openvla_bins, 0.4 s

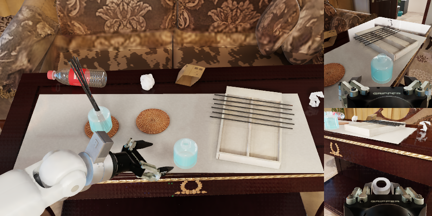R 484 334 943, -43 -28 86, 87 -37 32, 40. L 1 128 984, 72 -2 70, 58 58 -57, 94. Camera 886, -2 -69 -72

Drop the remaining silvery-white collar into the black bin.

128 128 127 128 128 128 70 128 128 128 128 128 128 235
